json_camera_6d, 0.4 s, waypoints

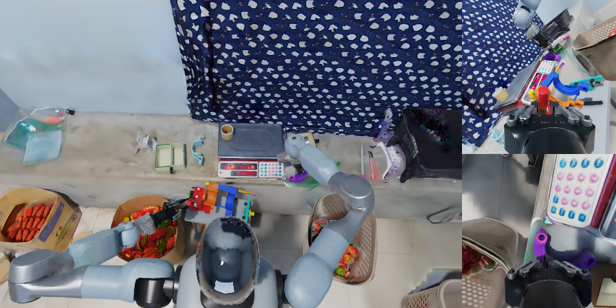R 352 103 1436, 26 46 85, -17 -84 51, 4. L -188 214 1255, 76 -37 54, 31 93 20, 23. Camera 1334, 0 -52 -85
{"right": {"position": [0.352, 0.103, 1.436], "rotation": [-0.952, 0.272, 0.140, -0.166, -0.844, 0.510], "gripper": 0.004}, "left": {"position": [-0.188, 0.214, 1.255], "rotation": [0.571, -0.017, -0.821, 0.309, 0.931, 0.195], "gripper": 0.023}}

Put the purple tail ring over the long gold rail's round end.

{"right": {"position": [0.350, 0.098, 1.425], "rotation": [-0.952, 0.273, 0.139, -0.167, -0.843, 0.511], "gripper": 0.000}, "left": {"position": [-0.188, 0.214, 1.255], "rotation": [0.571, -0.017, -0.821, 0.310, 0.930, 0.196], "gripper": 0.022}}
